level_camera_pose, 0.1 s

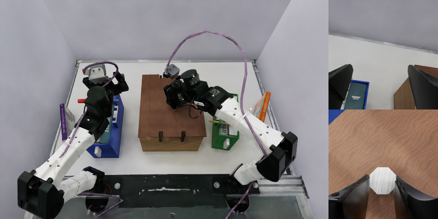R 32 689 468, -57 60 57, 71 0 71, 32. L -214 634 532, -6 0 100, 98 -21 6, 86. Camera 944, 0 86 51, 100 0 0
R508672367443560557571500571032 L447659383494500600598479506086

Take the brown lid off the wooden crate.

R508662369442556559572501569000 L447659383494499600598479506086
